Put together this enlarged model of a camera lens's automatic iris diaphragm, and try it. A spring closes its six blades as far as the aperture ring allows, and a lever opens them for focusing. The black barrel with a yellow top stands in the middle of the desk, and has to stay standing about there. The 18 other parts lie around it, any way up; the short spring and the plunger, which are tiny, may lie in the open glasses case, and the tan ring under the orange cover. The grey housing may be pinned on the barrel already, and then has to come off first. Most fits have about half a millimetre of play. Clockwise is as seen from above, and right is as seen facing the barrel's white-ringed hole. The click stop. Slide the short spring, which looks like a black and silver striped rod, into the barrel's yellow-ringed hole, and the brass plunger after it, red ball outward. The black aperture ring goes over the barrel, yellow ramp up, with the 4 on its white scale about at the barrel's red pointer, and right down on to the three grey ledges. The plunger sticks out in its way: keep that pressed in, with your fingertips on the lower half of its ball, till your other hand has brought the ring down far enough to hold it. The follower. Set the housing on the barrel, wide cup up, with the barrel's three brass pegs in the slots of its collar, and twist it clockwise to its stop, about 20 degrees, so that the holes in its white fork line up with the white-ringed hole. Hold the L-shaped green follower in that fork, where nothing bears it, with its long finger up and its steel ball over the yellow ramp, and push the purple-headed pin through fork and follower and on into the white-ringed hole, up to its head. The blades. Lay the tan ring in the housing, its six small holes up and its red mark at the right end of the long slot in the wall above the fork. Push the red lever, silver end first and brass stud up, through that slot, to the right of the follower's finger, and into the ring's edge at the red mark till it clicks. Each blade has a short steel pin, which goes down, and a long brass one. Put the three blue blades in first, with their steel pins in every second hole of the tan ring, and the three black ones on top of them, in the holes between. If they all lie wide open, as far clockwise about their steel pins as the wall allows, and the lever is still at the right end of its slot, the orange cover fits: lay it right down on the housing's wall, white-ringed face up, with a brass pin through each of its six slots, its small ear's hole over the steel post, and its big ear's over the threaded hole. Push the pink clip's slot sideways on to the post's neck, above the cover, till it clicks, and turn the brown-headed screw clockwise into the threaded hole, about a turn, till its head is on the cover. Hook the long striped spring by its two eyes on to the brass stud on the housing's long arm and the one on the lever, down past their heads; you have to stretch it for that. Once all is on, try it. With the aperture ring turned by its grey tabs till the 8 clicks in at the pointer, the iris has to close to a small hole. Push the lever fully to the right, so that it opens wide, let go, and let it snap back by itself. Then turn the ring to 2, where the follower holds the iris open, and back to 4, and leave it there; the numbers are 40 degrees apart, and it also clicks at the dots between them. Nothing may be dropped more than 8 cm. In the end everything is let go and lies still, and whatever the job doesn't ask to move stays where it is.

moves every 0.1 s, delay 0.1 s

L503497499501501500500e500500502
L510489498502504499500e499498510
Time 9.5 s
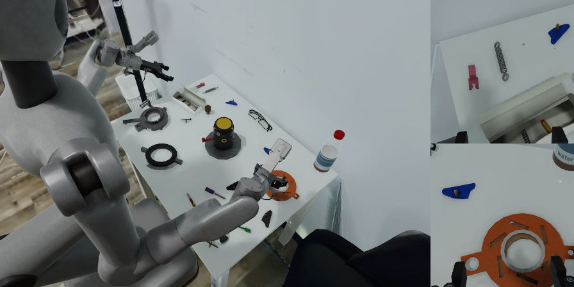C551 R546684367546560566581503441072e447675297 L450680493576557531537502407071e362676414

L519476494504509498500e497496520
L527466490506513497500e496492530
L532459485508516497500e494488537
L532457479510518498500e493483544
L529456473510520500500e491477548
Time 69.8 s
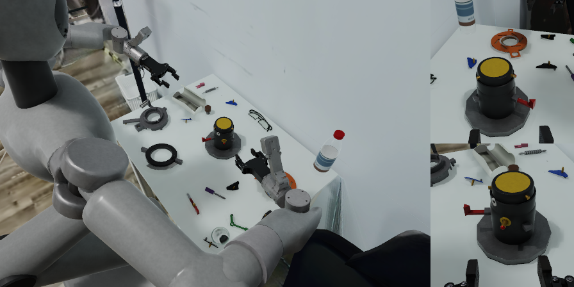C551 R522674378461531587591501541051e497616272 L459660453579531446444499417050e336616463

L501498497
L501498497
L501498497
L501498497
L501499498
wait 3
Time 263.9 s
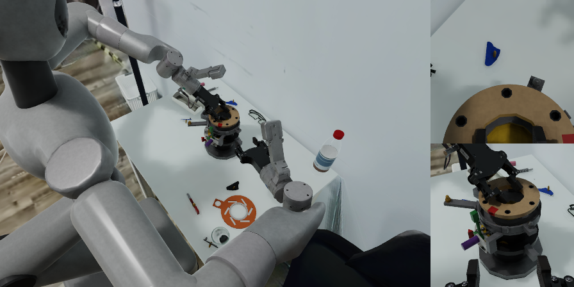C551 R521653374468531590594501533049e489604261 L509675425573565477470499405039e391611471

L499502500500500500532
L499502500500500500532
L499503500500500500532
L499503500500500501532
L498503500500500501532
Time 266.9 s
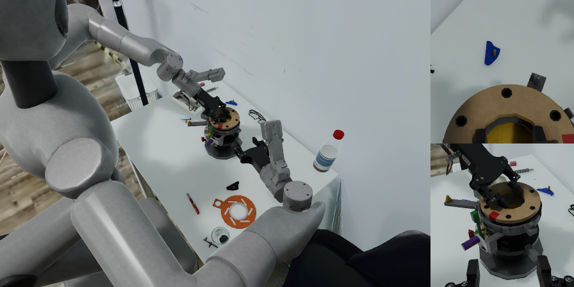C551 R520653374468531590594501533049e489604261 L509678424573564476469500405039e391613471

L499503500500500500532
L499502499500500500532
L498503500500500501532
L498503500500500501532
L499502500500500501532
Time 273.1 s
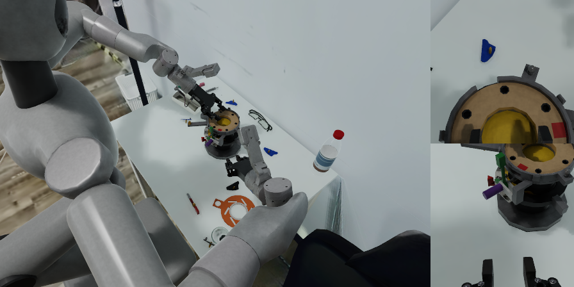C551 R511667367468554578592499538026e484606256 L504675426574562473467498406049e384611472

R484523489490499495500 L474487515497505494500
R483522489490498495500 L472492519498503495500
R483522488489498496500 L471493517498503495500
R482524488488499495500 L470491517497504494500
R483523489489499495500 L472492518498503494500
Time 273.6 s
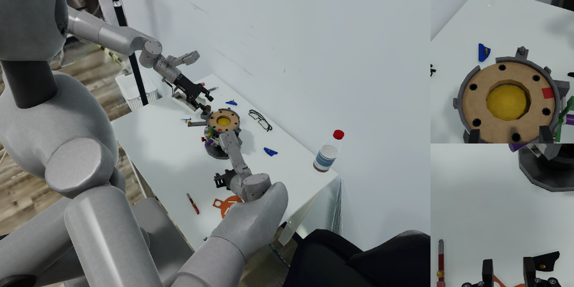C551 R503679361472572564591499541026e481606254 L491669433577553464459498409050e367609473

R482523488490498496500 L472493518498503495500
R481525487489498495500 L469493517497504495500
R481524488489498496500 L471494518497503495500
R480523488489497496500 L472495519498503495500
R481524488488497496500 L471494518498503495500
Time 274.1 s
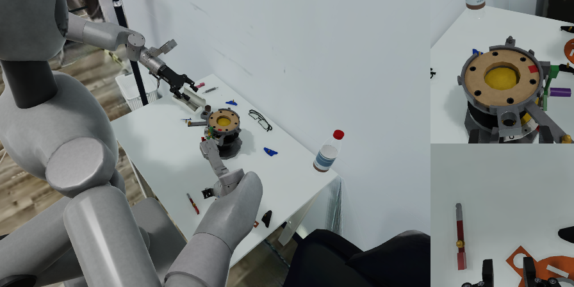C551 R494691355478585547590499544026e481606254 L476664441578543455451498413050e351608470

R481522490489498497500 L473494517498503495500
R488514494494498498500 L484497511499502497500
R489512494495498498500 L487499510499501498500
R491513493494499497500 L486497508499502497500
R489512495495499498500 L486498510499501498500
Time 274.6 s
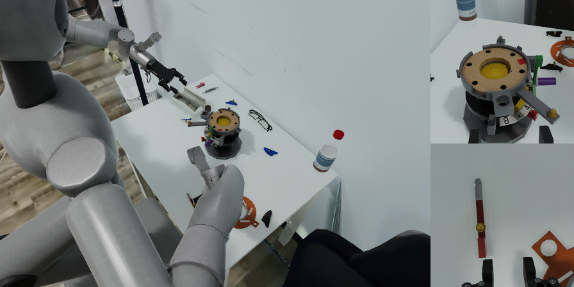C551 R488700351482593533588500547026e485605257 L466661447579535449446500416050e343607468

R492509496496499499500 L489499507
R493508496496499499500 L491499506499500499500
R495507496497499499500 L492499505499501498500
R494506497 L493499505
R496505497498499499500 L494500504
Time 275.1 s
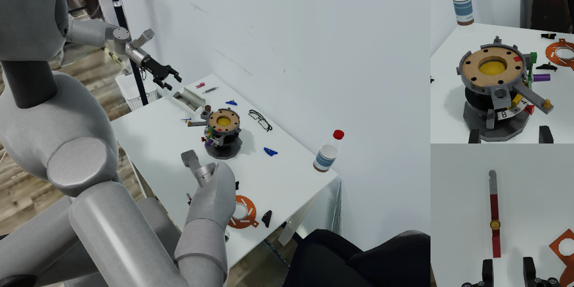C551 R485704349484595527588501548026e488605260 L461660450578533447444500417050e340607466

R496505497497499499500 L494499504499500499500
R495505498 L494498504
R496504498498500500500 L496500503500500499500
R497502498 L498500502
hold
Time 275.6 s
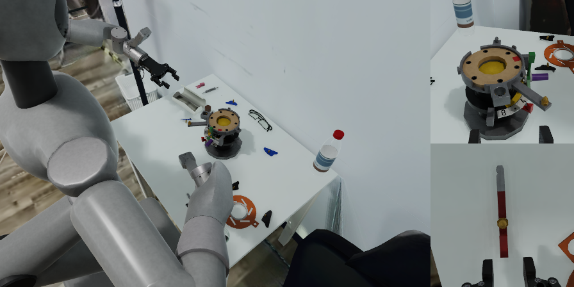C551 R484706348485596523588502548026e489605261 L459659451579531447444500417050e339607465

hold
hold
R498510501502500498494
R497517502502501496494
R494515500
R494512501501499499500
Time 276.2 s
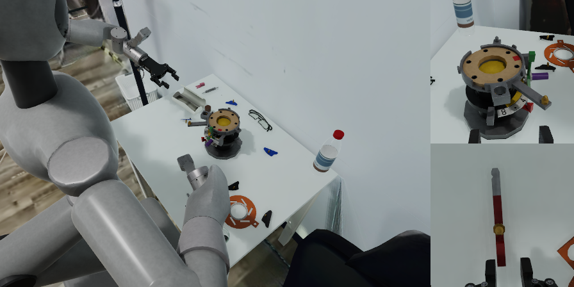C551 R483709349489596525588498547021e491605263 L459659452579531447444500417050e338607465

R498511501
R498511499500501499500
R499509500
R498506499
R500505500500500500493
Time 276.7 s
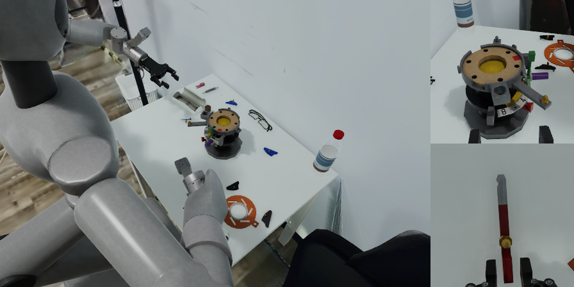C551 R482714349491596526588496547020e493606265 L459659452579531447444500417050e338607465

R500506501500500500493
R500507501
R500505500e500505500
R500503500e499505499
R498504497
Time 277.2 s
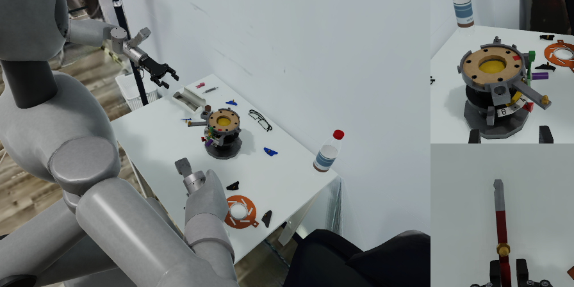C551 R482716351491596527588495548014e494607267 L459659452579531447444500417050e338607465

R500503498
hold
hold
hold
hold
hold
R501499500
R501499500
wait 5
R501499501500500499486
R500500501500500499486
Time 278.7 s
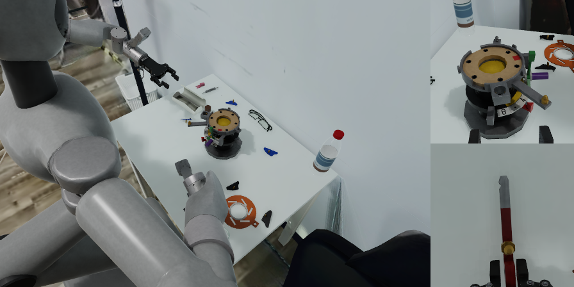C551 R482717350491596526588496547011e494608266 L459659452579531447444500417050e338607465

R500500501500500500493
R499500500500499500493
R499500500500499500493
hold
hold
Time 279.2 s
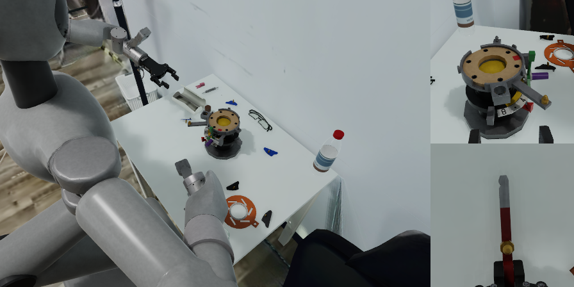C551 R482717350491596526588495548008e494608266 L459659452579531447444500417050e338607465

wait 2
R499490500
R499480500
R501472515504503501493
R500470528507505503493
R501476534507506503493
R501482535507507503493
